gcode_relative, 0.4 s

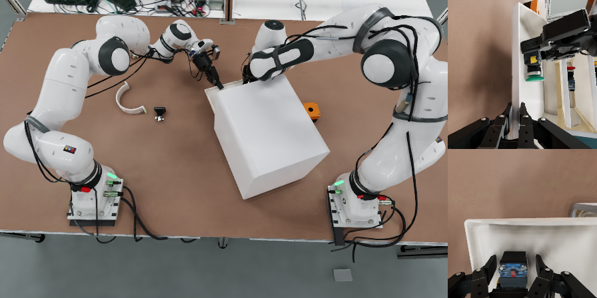R 436 -93 83, -6 16 -98, -93 -38 -1, 63. L 450 33 83, -74 -59 -32, -28 -16 95, 15. Camera -303 7 1066, 41 0 -91, 3 -100 1

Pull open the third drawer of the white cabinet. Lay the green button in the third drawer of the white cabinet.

T1 G91 G1 X-0.4 Y-0.1 Z0.0
T2 G91 G1 X-0.3 Y0.3 Z0.1 A0.0 B0.0 C0.0 S0.5
